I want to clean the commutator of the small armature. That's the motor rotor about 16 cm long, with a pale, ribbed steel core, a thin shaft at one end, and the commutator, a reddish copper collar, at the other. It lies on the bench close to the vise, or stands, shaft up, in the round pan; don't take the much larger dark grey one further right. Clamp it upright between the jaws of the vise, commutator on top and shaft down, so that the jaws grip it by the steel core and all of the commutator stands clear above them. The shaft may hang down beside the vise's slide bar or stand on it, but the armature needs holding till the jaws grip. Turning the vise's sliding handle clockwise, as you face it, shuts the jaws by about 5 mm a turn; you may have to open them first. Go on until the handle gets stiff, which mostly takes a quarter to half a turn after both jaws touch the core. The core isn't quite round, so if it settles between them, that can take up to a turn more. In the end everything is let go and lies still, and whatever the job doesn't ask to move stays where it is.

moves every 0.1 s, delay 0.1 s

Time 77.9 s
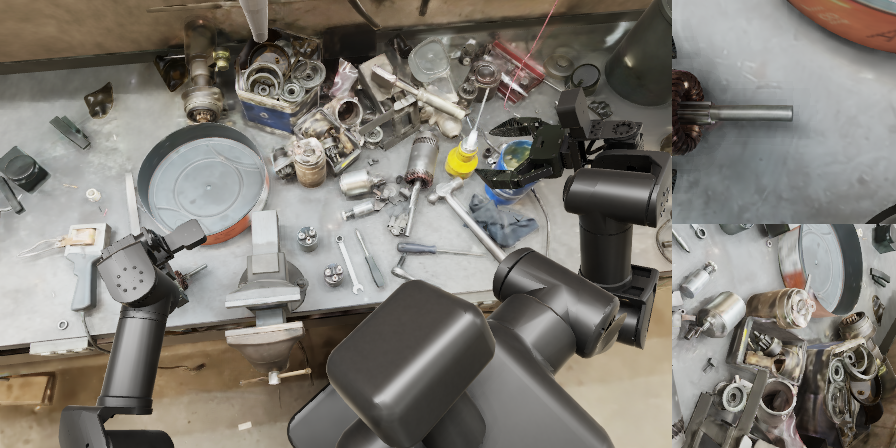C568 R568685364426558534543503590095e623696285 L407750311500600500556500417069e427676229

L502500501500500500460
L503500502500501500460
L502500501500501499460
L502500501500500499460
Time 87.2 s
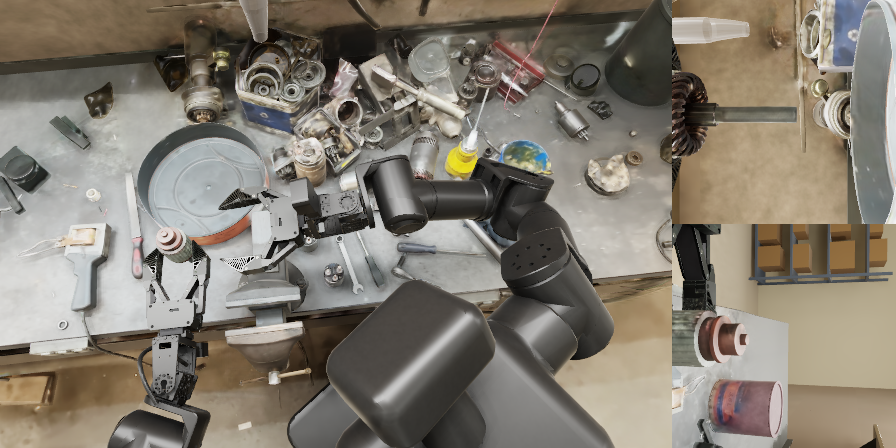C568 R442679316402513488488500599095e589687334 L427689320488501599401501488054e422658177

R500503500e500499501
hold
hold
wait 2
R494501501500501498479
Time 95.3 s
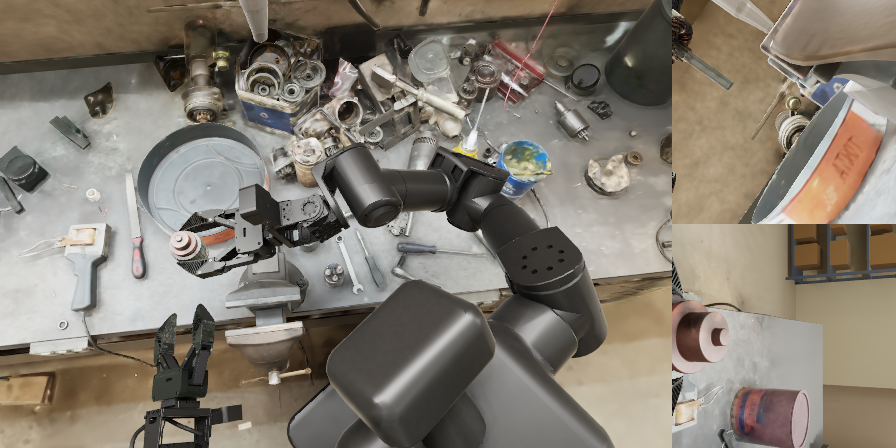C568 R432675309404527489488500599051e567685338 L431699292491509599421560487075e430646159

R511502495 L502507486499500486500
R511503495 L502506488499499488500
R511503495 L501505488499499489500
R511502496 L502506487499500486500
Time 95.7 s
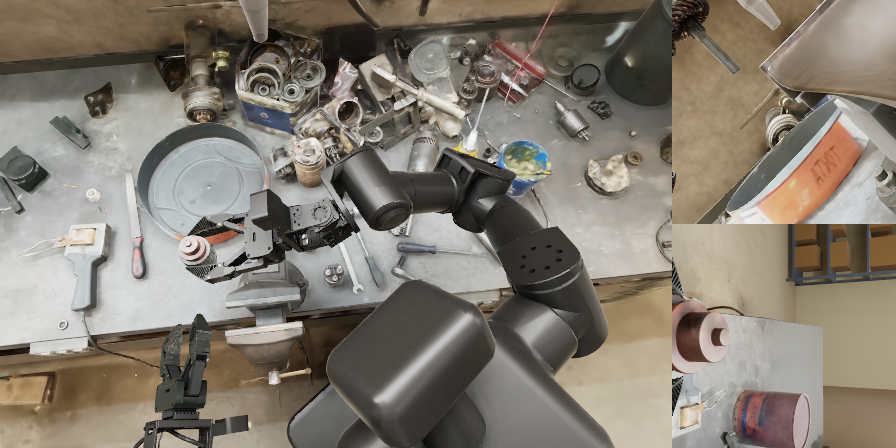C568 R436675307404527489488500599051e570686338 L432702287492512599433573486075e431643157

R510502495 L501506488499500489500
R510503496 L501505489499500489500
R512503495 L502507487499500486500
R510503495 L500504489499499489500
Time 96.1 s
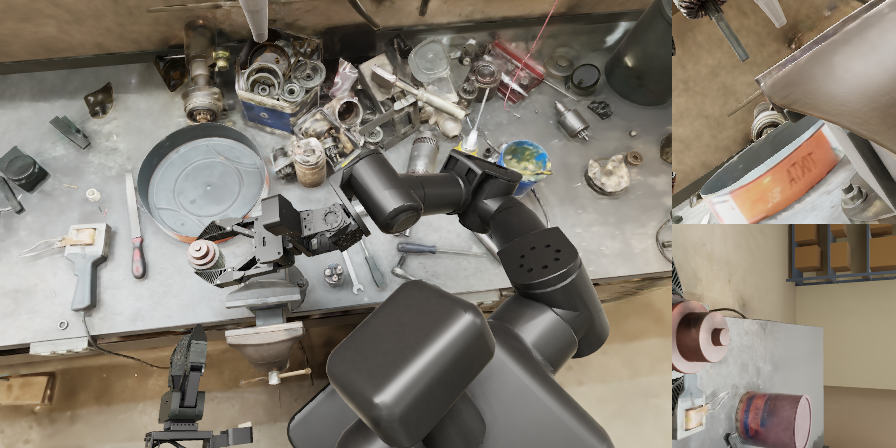C568 R440675305404527489489500599051e574686337 L433705283495514599449585485075e433640155

R510502496 L500504489499499489500
R512503495 L502504488500500487500
R511503496 L500504489500500489500
R510503495 L498504489499500489500
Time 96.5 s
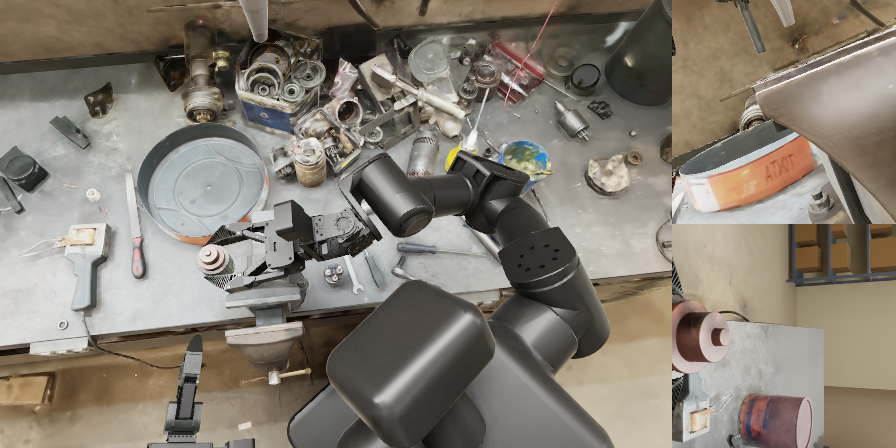C568 R445675302404527489488500599051e577686337 L435707278497516599466593484075e435637153

R511502495 L499505487499499487500
R510502495 L498503489500499490500
R510502496 L499505489499500489500
R511501495 L499507487499500487500
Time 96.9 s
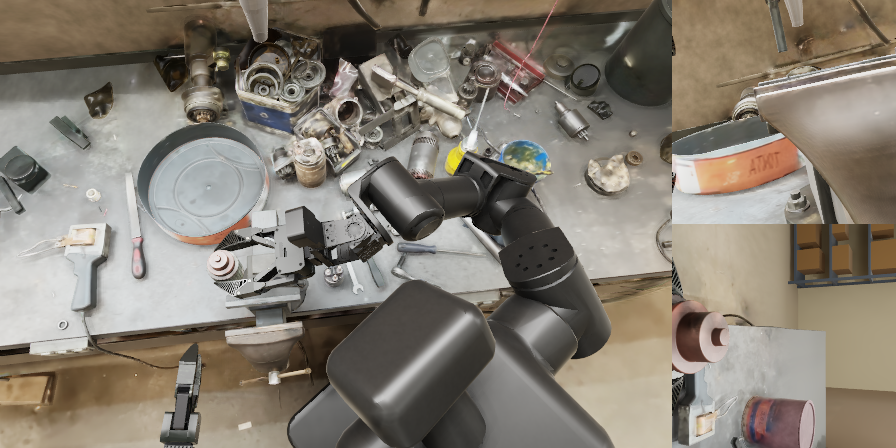C568 R449675300405528489488500599051e580686337 L435709274500517599484597484075e436635152

R510501495 L498504488499499490500
R510502495 L499505488498499489500
R511502496 L500505487498499487500
R510502495 L498505488498499489500
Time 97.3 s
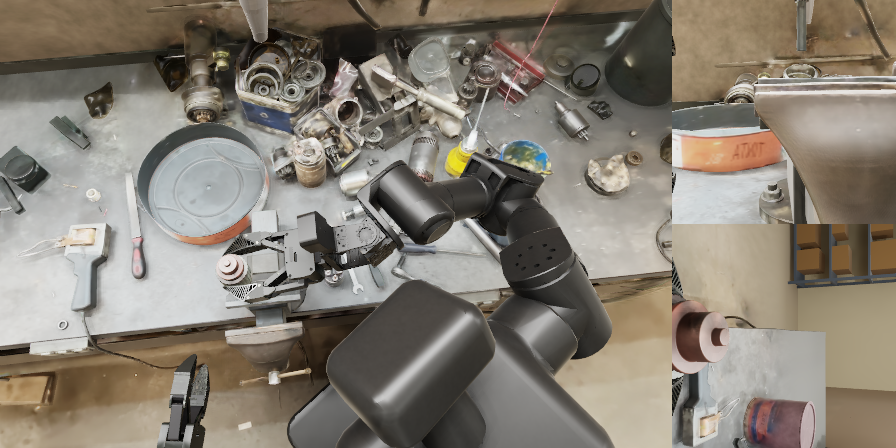C568 R453675298404527489488500599051e584686337 L436712270503518598503598482075e437633151

R510502496 L498505488498499489500
R511502495 L498506487497499488500
R510502495 L498506488497499490500
R510502495 L499506488497499489500
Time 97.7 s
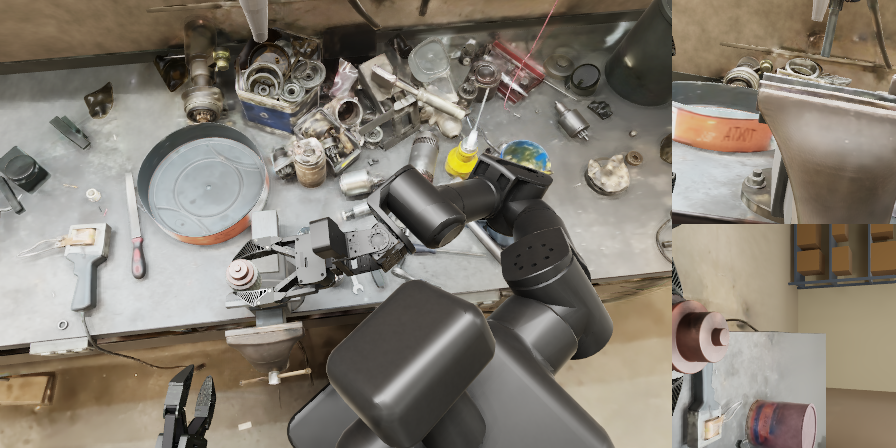C568 R457675296405528489488500599051e587686336 L437714265506520598521595479075e438632151

R511502495 L500507487496498487500
R510502496 L498506488496498489500
R510502496 L499506488497499489500
R511502495 L499507486497499488500
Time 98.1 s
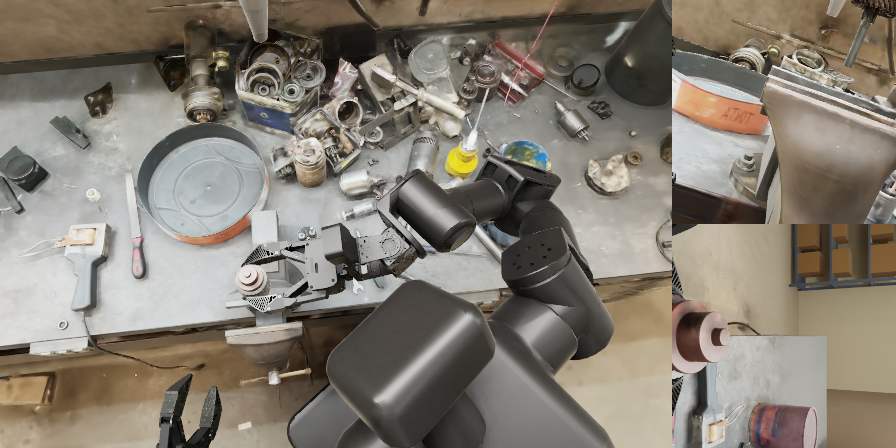C568 R461675294404527489488500599051e591685336 L438717261508524597538589475075e438631151

R510502495 L500507488497499489500
R510503495 L502507489497500488500
R511503496 L503508489497500486500
R510504496 L503508491497499488500
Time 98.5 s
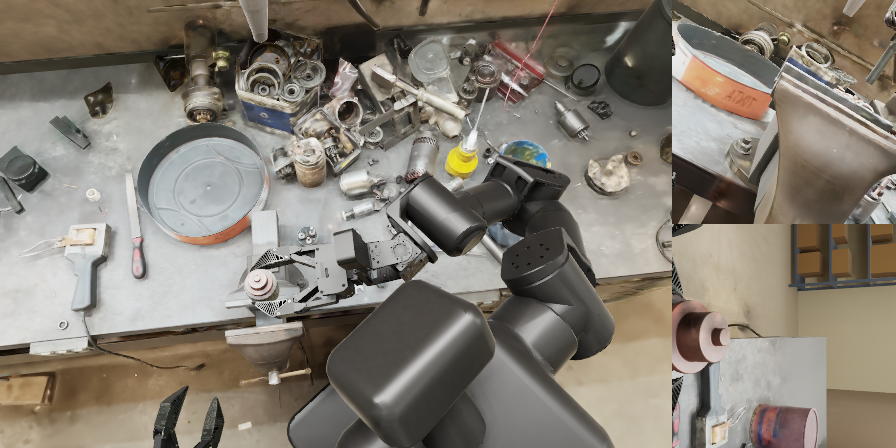C568 R465674292404527489488500599051e595685335 L437719255511526596554580472075e437632151

R508505497 L504508490497499488500
R508505497 L505508489497500486500
R508505496e511493500 L504508491498500488500
R507507497e512493500 L504508491498500488500
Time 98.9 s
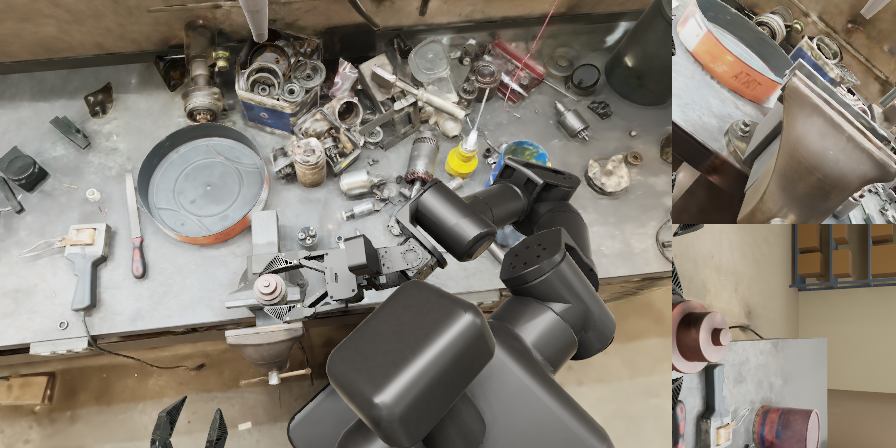C568 R469675290404527489489500599051e599684334 L438722251514528595568567470075e436633152

R507510497 L505508489497500486500
R506510496 L504508490497500488500
R505511496 L505509490497500488500
R505512497 L505508490497499486500
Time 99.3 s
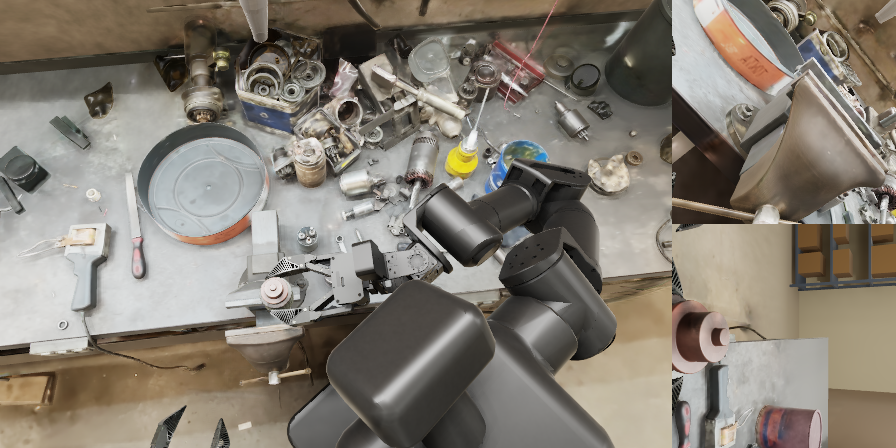C568 R471677289404527489489500599051e603682333 L439724246518528594579553469075e435636153

R505513497 L505508490497499487500
R504513497 L505508491498500489500
R503512498 L505507492498500489500
R502512497 L505507492498500490500
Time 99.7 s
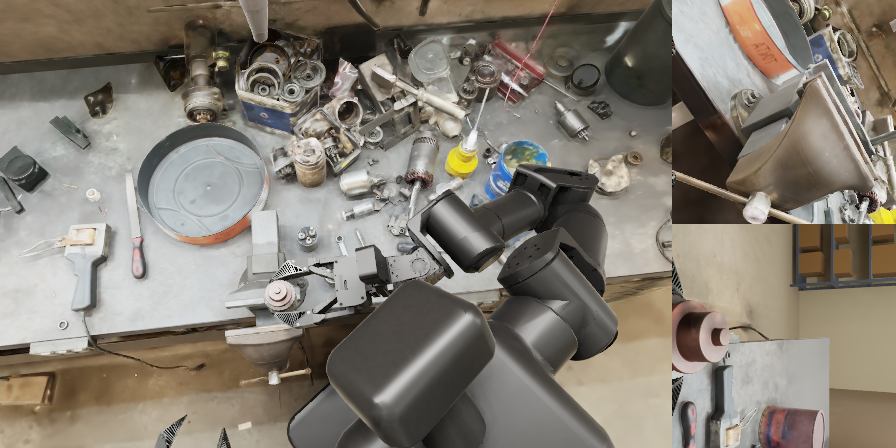C568 R472681289404527489489499599051e607682332 L440727242522528593587537468075e434639154

R502511498e505495501 L505506493498500491500
R502511498e505494502 L505506494498500492500
R501512500 L505505495499500492500
R501510500 L504505496499500492500
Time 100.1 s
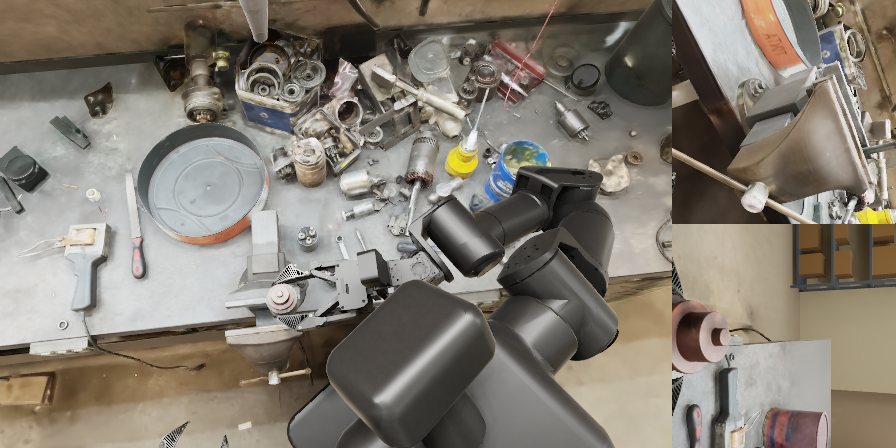C568 R473684288404527489489500599051e609680331 L440728239525528593591525468075e433641155

R501509500 L504505496499500493500
R501509500 L504504496499500494500
R501509500 L505504497499500495500
R501508500 L504503498499500496500
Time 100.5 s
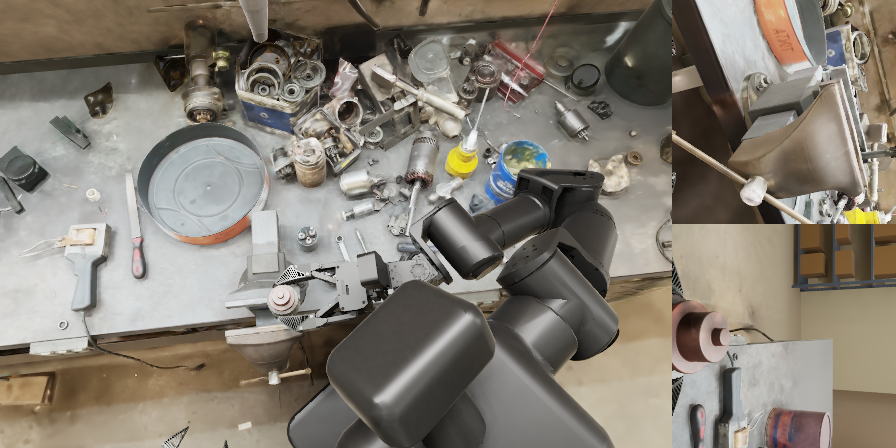C568 R473686288404527489489500599051e611680330 L441730237526528592593517468075e433643156

R501507500 L504502499500501496500
R501507499e501495503 L503502499500501496500
R501507499e501495504 L504503499499500496500
R500507502 L504502498500500496500
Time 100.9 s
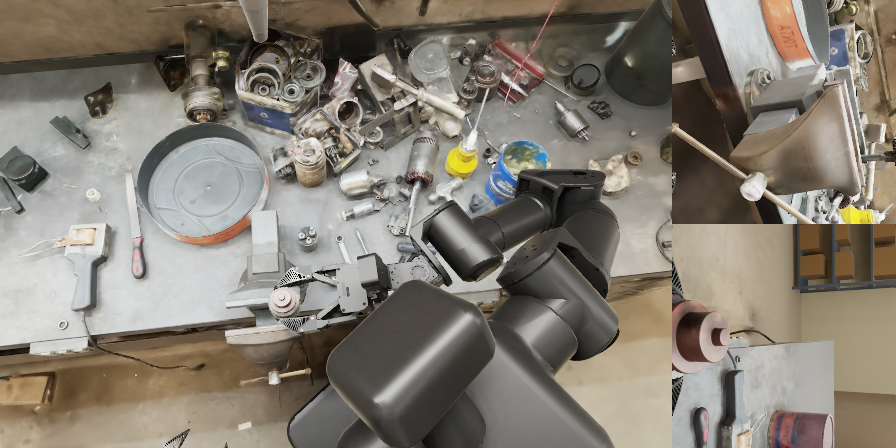C568 R473687288404527489488500599051e611680330 L441731236528527592594512468075e432644156

R500505502 L504502499500500496500
R500505500 L503503499500500497500
R500505500 L503502499500500497500
R501506500 L504502499500501497500
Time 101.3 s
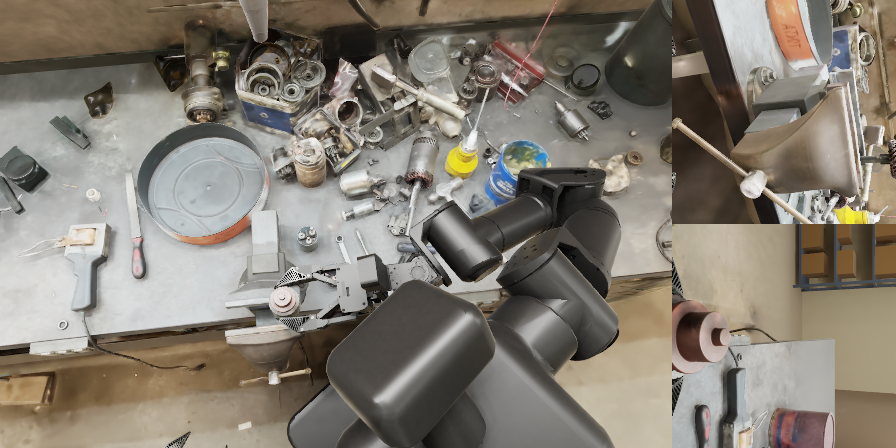C568 R473688288404527489489500599051e612679331 L441731235528527592595508469075e432645156

R501505500 L504502500500501497500
R501506499 L503502500500500497500
R500506500 L503502500500500497500
R500506500e500496503 L504502499499500497500
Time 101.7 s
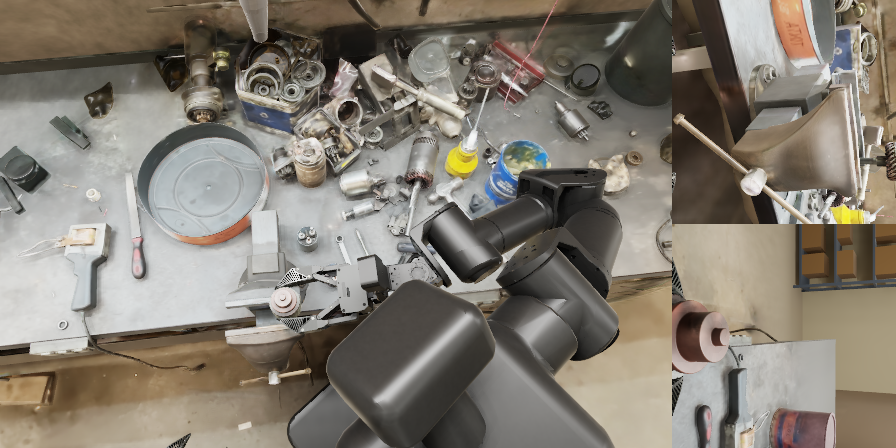C568 R473689288404527489489500599051e612679331 L441732234529527592595504469075e432646156

R500506500e500495504 L504501500500500497500
R501505501 L503501499500500497500
R500504501 L502502499
R500503501 L503501501
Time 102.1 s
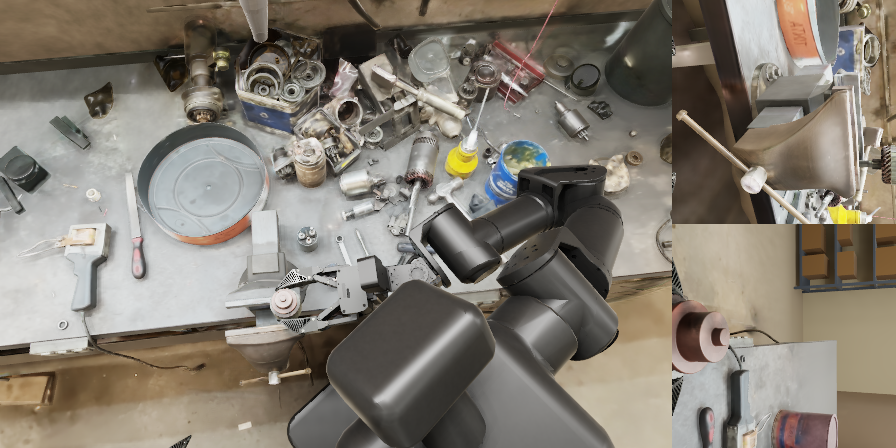C568 R474690288405527489488500599051e612678331 L442732233530526592595501469075e432646156

R500503501 L503500502
R500503501 L503500502
R500503501 L503501502
R500502500 L503501502
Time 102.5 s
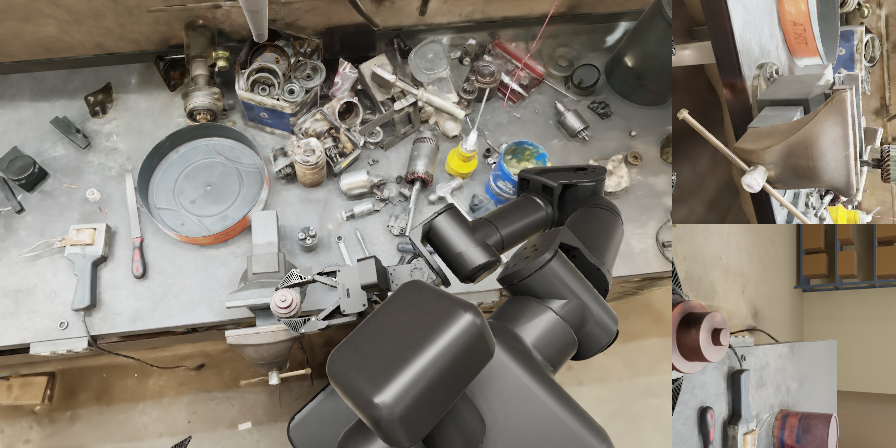C568 R474691288405528489489500599051e612678331 L442732233530526592595501469075e432646156

L502500501
hold
hold
L506503511500494499482
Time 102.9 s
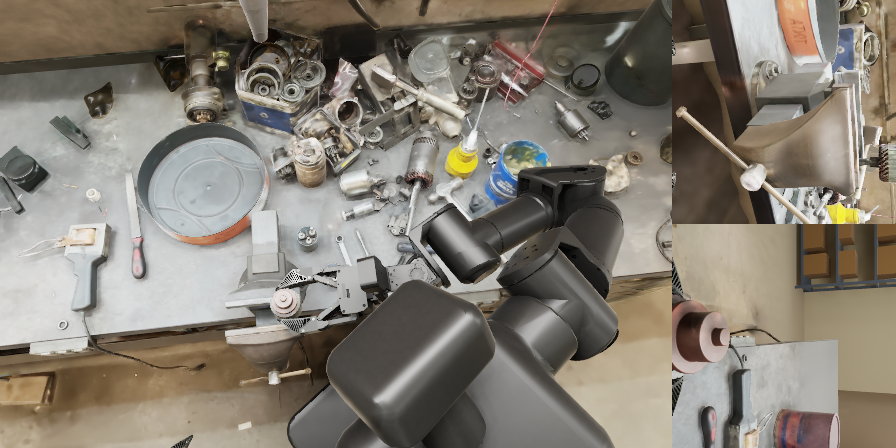C568 R474691288405528489489500599051e612678331 L442732233530526592595500469075e432647156

L511506520500487499482
L516505524500486499466
L516505524500486499474
L516504525501485499464
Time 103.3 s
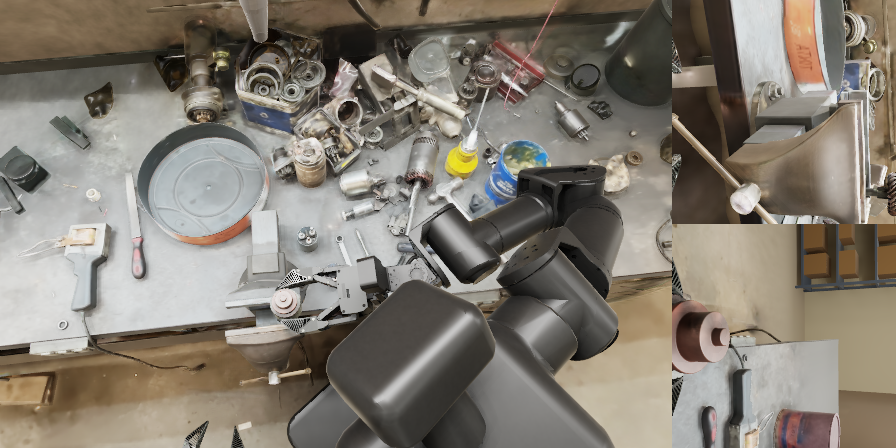C568 R474691288405528489489500599051e612678331 L446735241513527595599500486049e432648156

L517504525501485499475
L515504526501487499472
L514503528501489499482
L508501532500493499489
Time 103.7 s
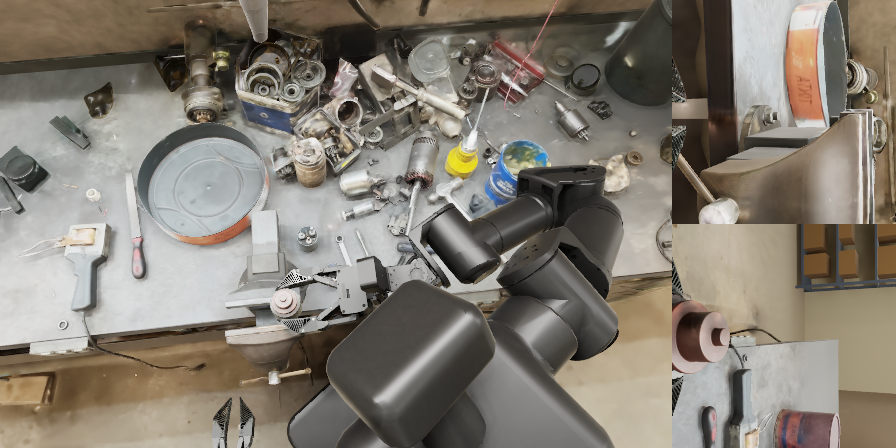C568 R474691288405528489489500599051e612678331 L451738251492526596600500508013e432653158

L502499536
L497496529
L501502515
L504510505
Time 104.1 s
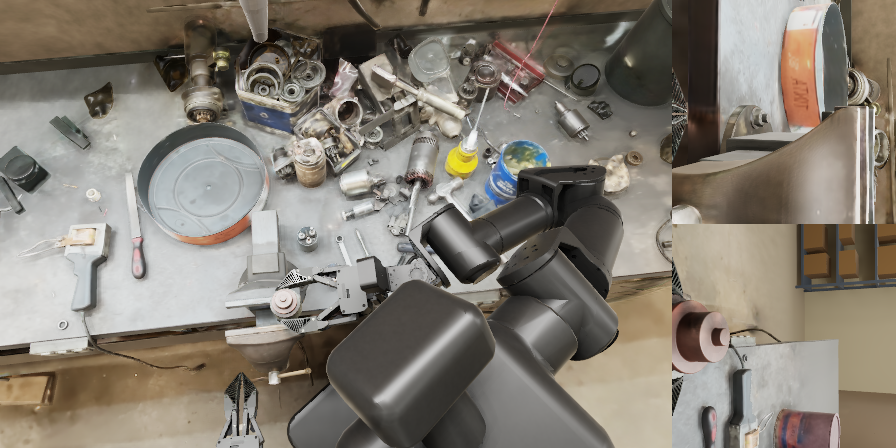C568 R474691288405528489489500599051e612678331 L452738262489527596599499512003e431658161

L514518503
L523522503
L530526502
L523519501
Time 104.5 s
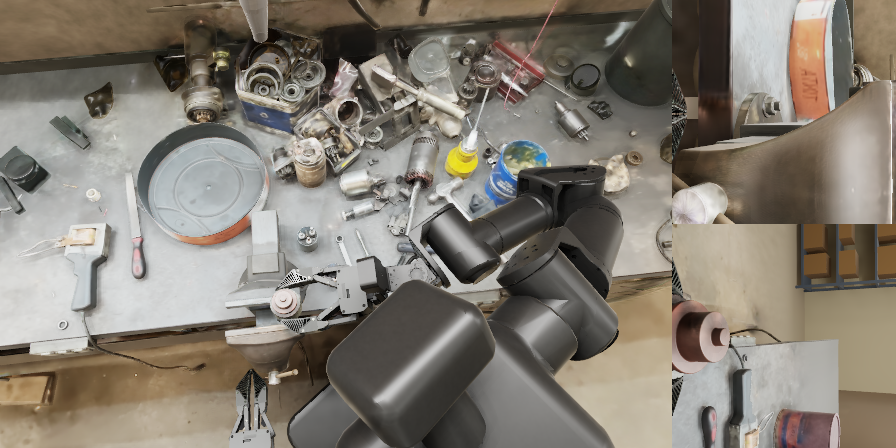C568 R474691288405528489489500599051e612678331 L457745264487526596599500513002e432666164

L526510501
L532504502
L543500505
L532499504
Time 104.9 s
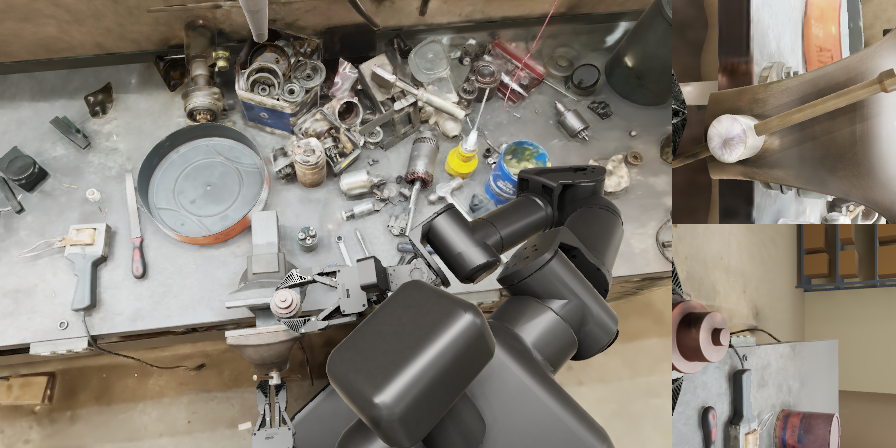C568 R474691288405528489489500599051e612678331 L468750264487527596599501513002e434673166

L532485504
L540472504
L539454505
L525450503
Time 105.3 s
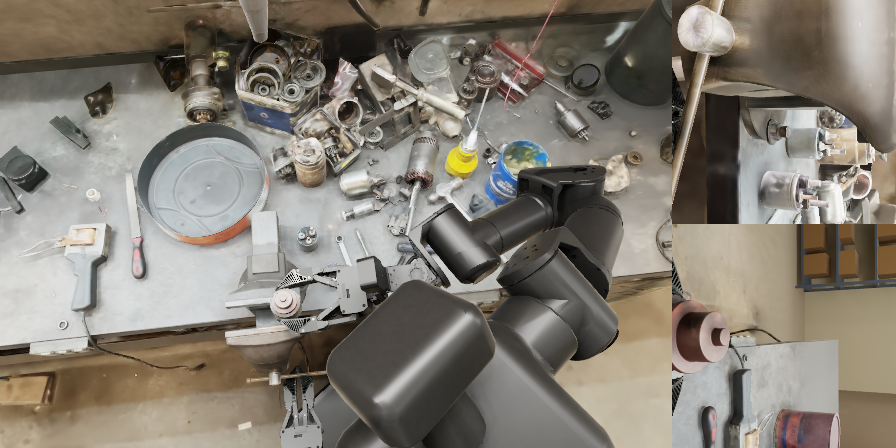C568 R474691288405528489489500599051e612678331 L483743266488527596599501512002e435674166

L500446500
L486443498
L464451496
L451461494
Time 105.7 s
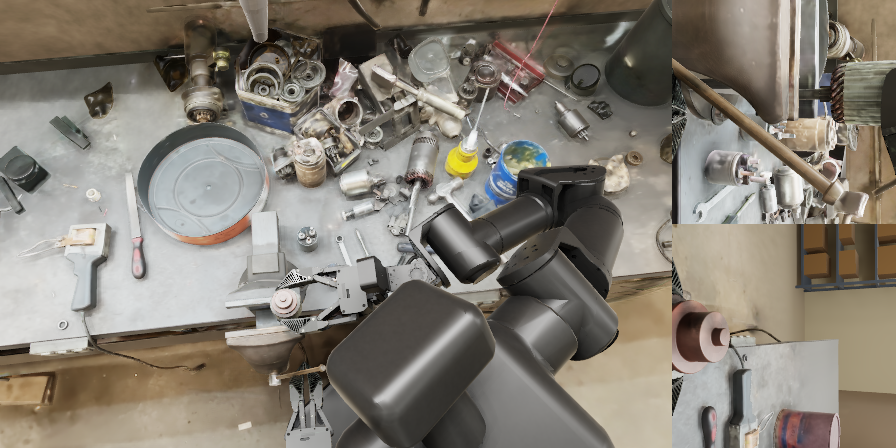C568 R474691288405528489489500599051e612678331 L484722266490527596599498511002e433662160

L448480494501498503500
L454495495500499503500
L457504494499499503500
L467503495500499503500
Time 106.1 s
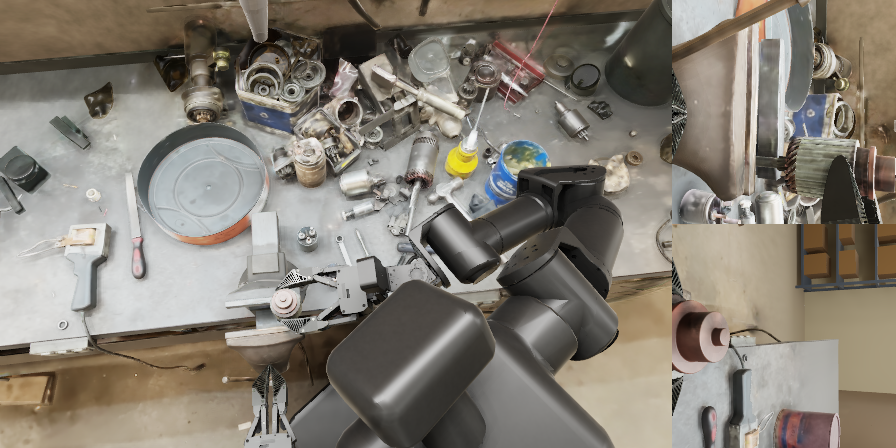C568 R474691288405528489489500599051e612678331 L468715264490526596599497511002e433645155

L473512495
L472521495
L469527495
L481518499
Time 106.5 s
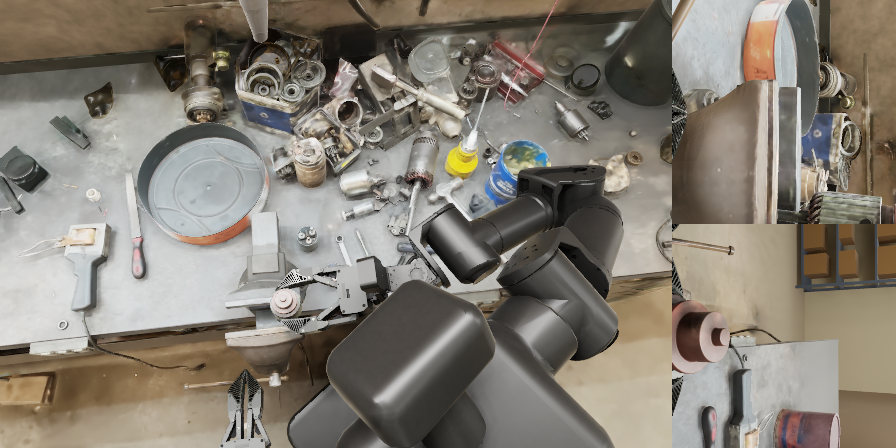C568 R474691288405528489489500599051e612678331 L456721262489526596599499512002e433644155

L488515500
L492515500
L496526500
L501534500
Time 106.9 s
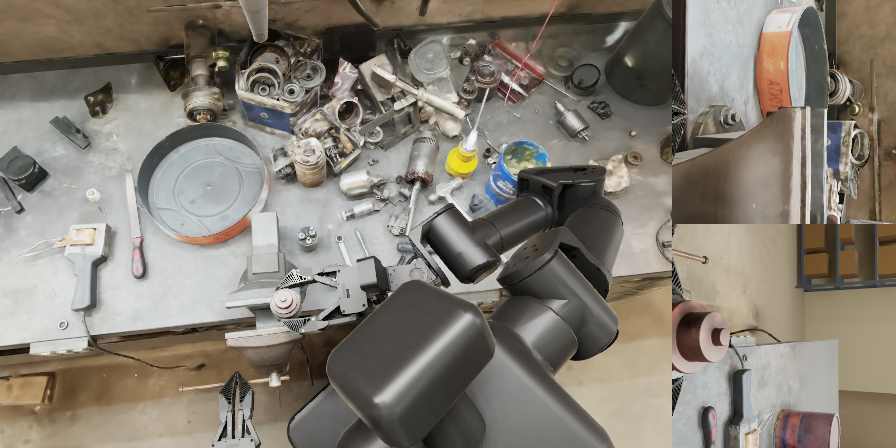C568 R474691288405528489489500599051e612678331 L452728261488525596599499512002e432649157

L505538500
L504527499
L513523499
L521523501
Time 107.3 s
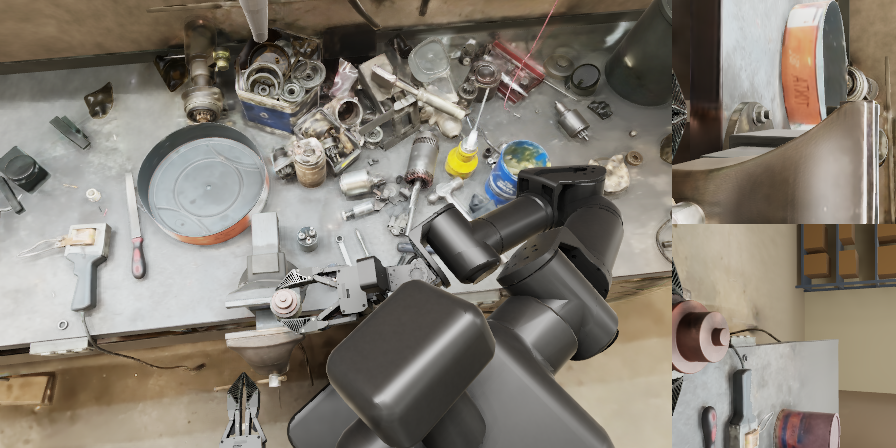C568 R474691288405528489489500599051e612678331 L453740262488525596599500512002e432661162

L528526503
L522520501
L525509501
L531504502
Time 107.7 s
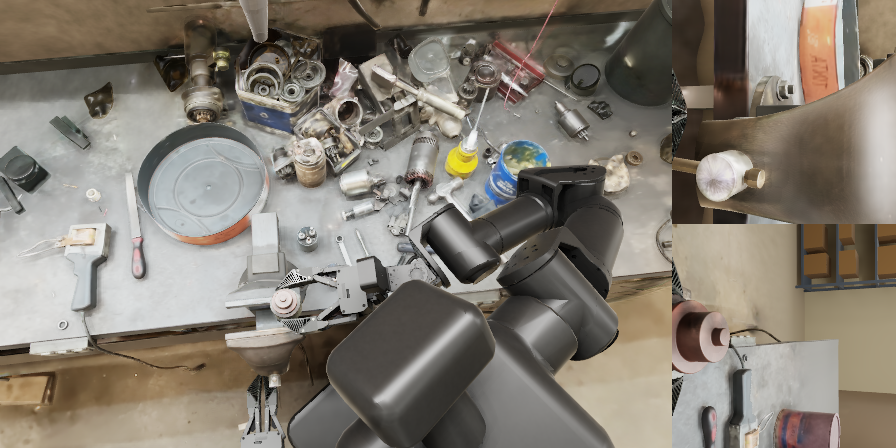C568 R474691288405528489489500599051e612678331 L461748262488526596599500513002e433670165

L543501505e511517500
L534499504e510513498
L533486504
L540473505
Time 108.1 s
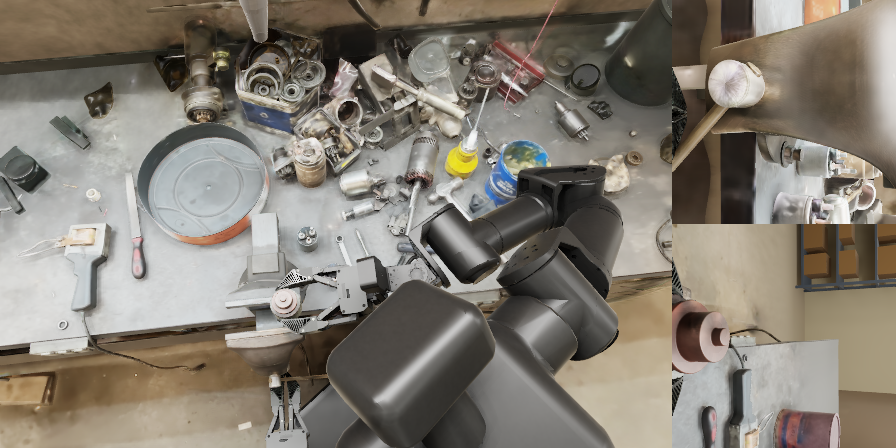C568 R474691288405528489489500599051e612678331 L474749263488527596599501513002e436675165

L540454507
L527447505
L501445500
L487443498
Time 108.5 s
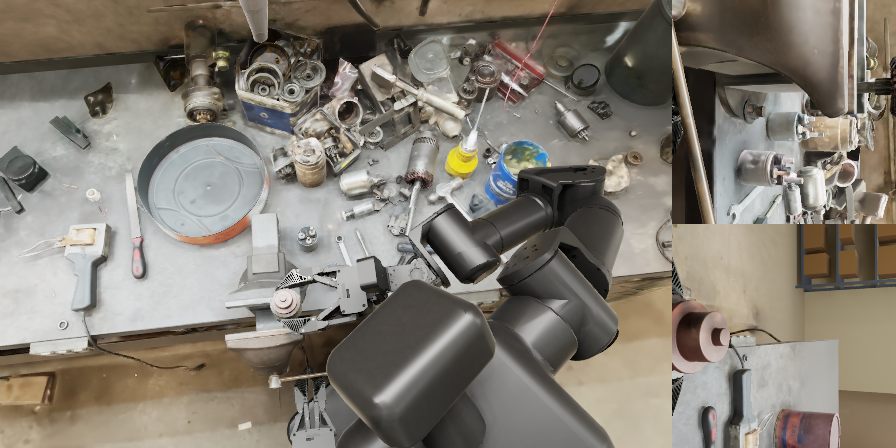C568 R474691288405528489489500599051e612678331 L487733265489527596599499512002e436670162

L466451497
L452460494
L448479494500499503500
L455495495500499503500
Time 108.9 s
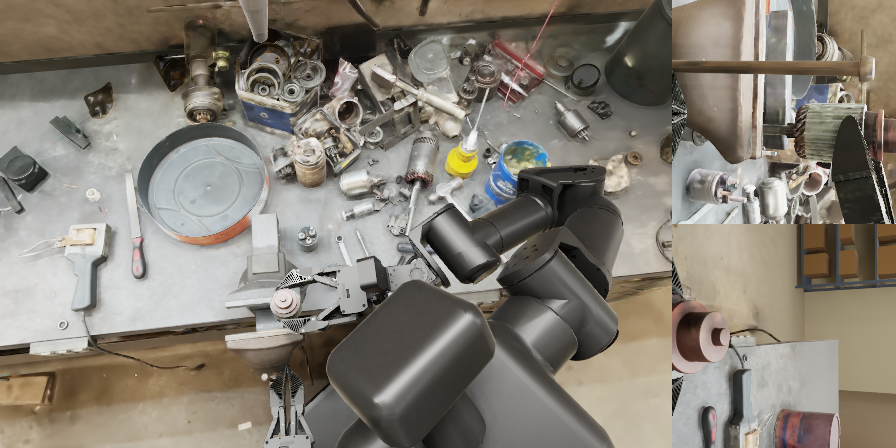C568 R474691288405528489489500599051e612678331 L475715263490526596599497511002e433650157

L458504494499499503500
L469503495499499503500
L473512495
L472521495
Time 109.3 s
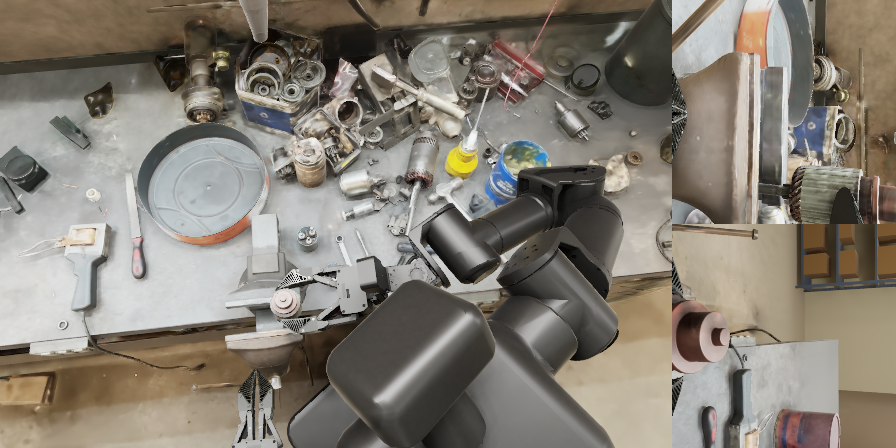C568 R474691288405528489489500599051e612678331 L462716262489525596599498512002e432642155

L468527495
L480517499
L488514500
L493515501
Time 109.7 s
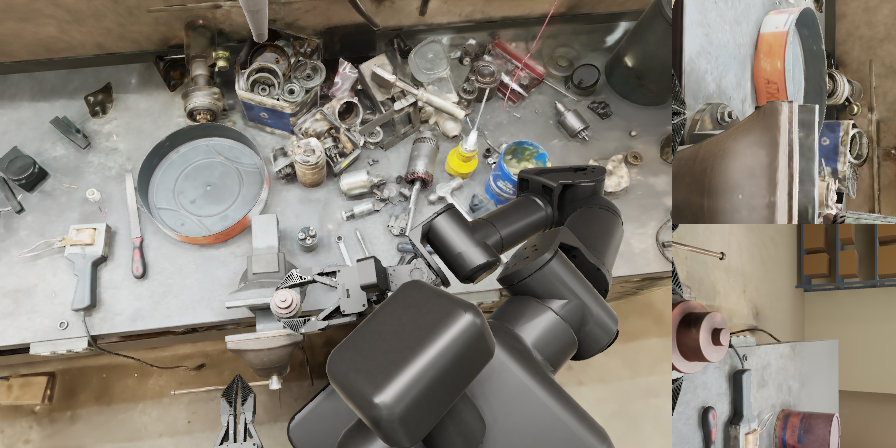C568 R474691288405528489489500599051e612678331 L453725260488526596599499513002e432646156

L497526500
L501533501
L504537500
L503527499
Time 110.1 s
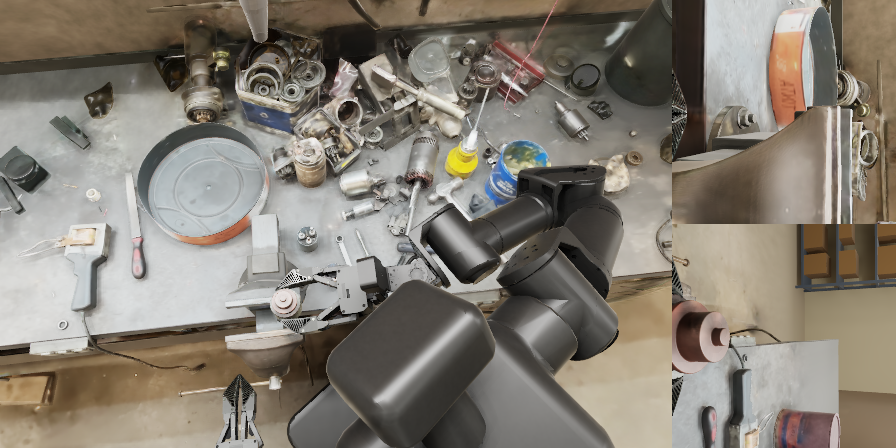C568 R474691288405528489489500599051e612678331 L452735260488525596599500513002e432655159

L512523499
L521523502
L528526503
L522520501
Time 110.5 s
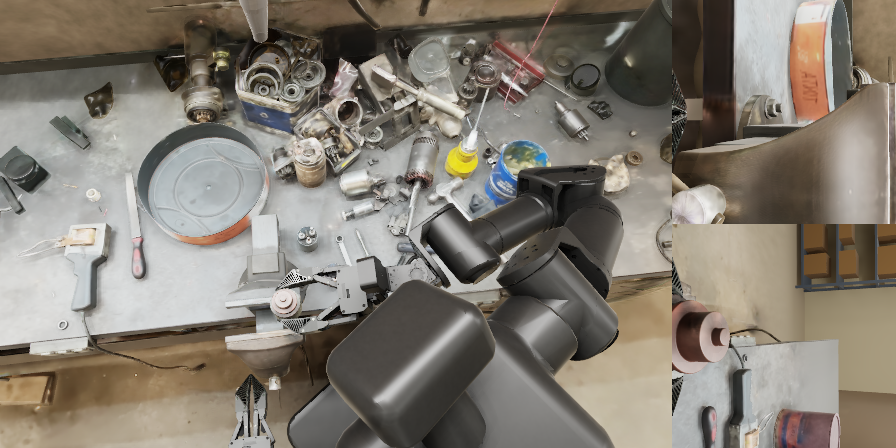C568 R474691288405528489489500599051e612678331 L458745261487525596599500513002e433665162

L524510501
L530505502
L541502504
L534500504
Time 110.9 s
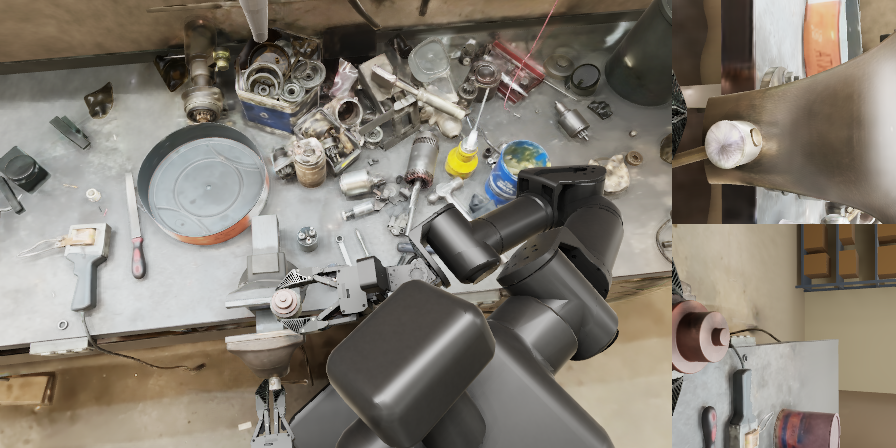C568 R474691288405528489489500599051e612678331 L467749261487526596599501513001e435672164

L535486504
L544471505
L535474505502502497500
L513489504
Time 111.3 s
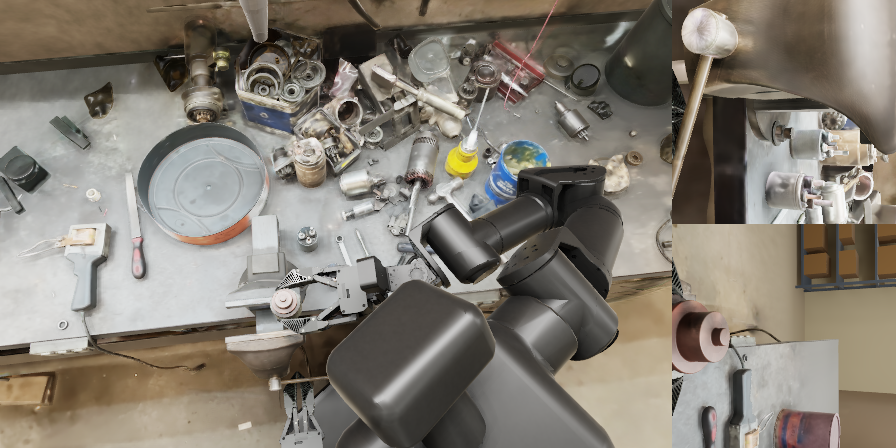C568 R474691288405528489489500599051e612678331 L482744263488526596599501512001e437675163

hold
hold
L507479501
L513458502
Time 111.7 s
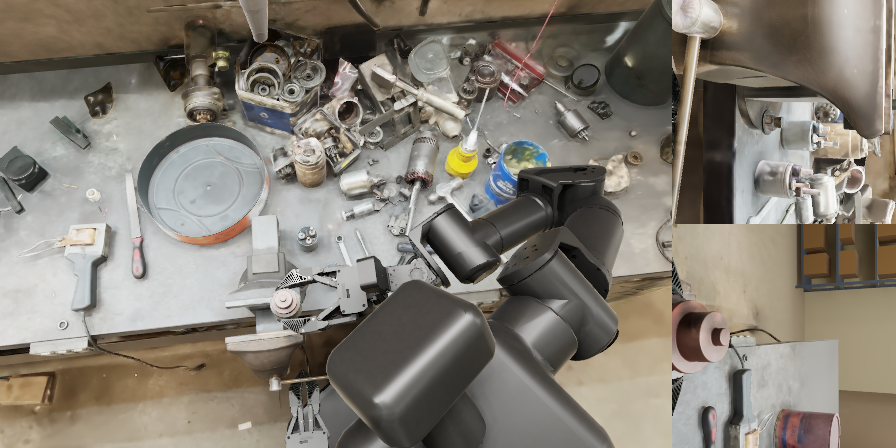C568 R474691288405528489489500599051e612678331 L484742263489526596599500512002e437674163

L501443500
L487441499
L466452496
L453463494
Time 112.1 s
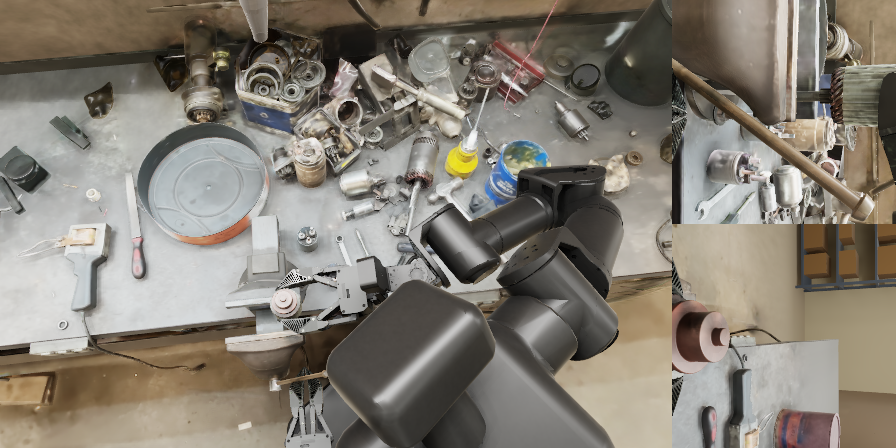C568 R474691288405528489489500599051e612678331 L484722263490526596599497511002e434661159

L449481494500499503500
L455495494500499503500
L458503493499499503500
L471502495499499503500
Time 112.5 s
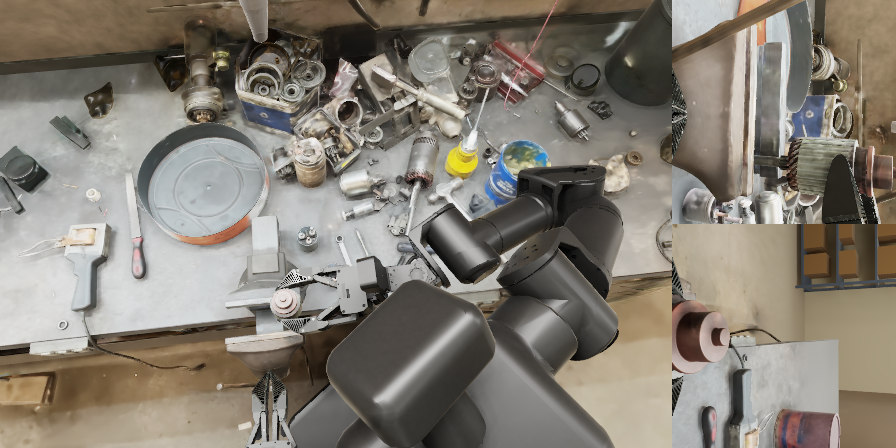C568 R474691288405528489489500599051e612678331 L468715261490525596599497512002e432644156

L475511496499500503500
L473520495
L468525495
L479517498
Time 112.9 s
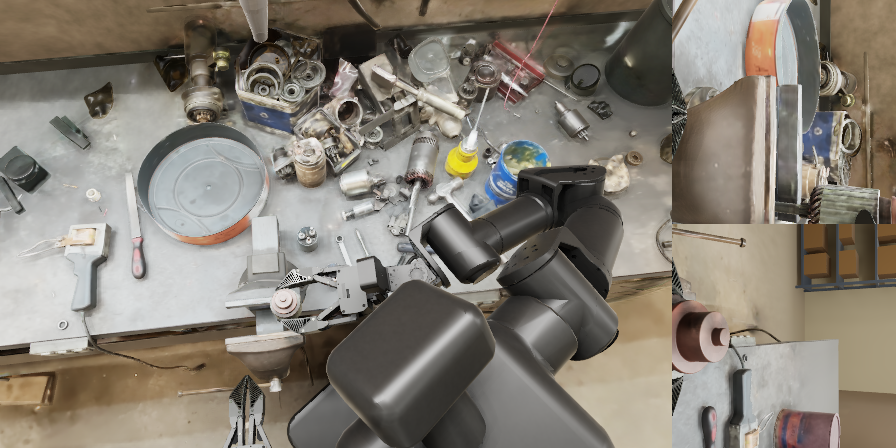C568 R474691288405528489489500599051e612678331 L457720259489526596599499512002e432642156

L488517499
L494518500
L496518500
L497515500
